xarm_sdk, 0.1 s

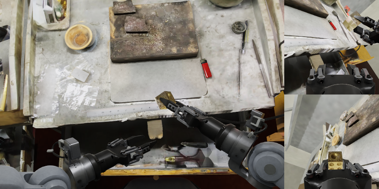R 362 -27 141, 61 74 -27, 22 -49 -85, 36. L 270 29 56, 43 -78 -46, -41 -62 66, 58. Camera 142 -3 851, 32 5 -95, -2 -100 -6
right.set_servo_cartesian([362.4, -27.4, 140.9, -107.6, -27.5, -31.2])
right.set_gripper_position(337)
left.set_servo_cartesian([270.2, 28.8, 55.6, 124.9, -36.0, 6.7])
left.set_gripper_position(545)

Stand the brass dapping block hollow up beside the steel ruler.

right.set_servo_cartesian([397.5, -11.6, 118.8, -119.9, -46.0, -17.7])
right.set_gripper_position(0)
left.set_servo_cartesian([256.9, 47.6, 3.2, 136.6, -31.3, 1.6])
